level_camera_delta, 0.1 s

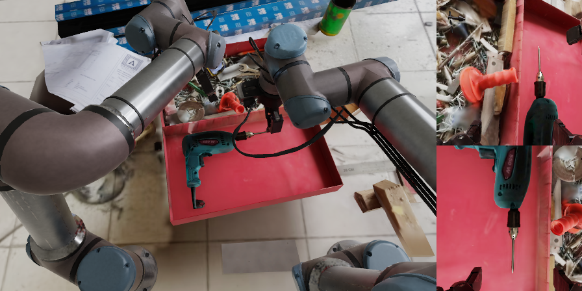R 128 756 404, 1 100 1, -20 -1 98, 87. L -31 780 492, 34 84 -41, 22 -50 -84, 87. Camera 944, -1 92 38, 100 1 0

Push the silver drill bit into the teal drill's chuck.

R500504499500500500501 L500500500500500500501
